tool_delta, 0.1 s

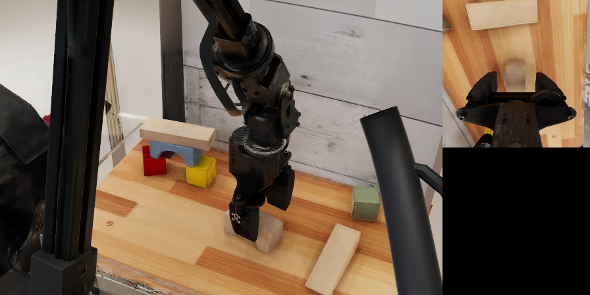R 45 442 464, 1 100 1, -60 2 -80, 56. Camera 487, 0 61 80, 100 0 0

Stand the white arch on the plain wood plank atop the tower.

R496501517500500498500
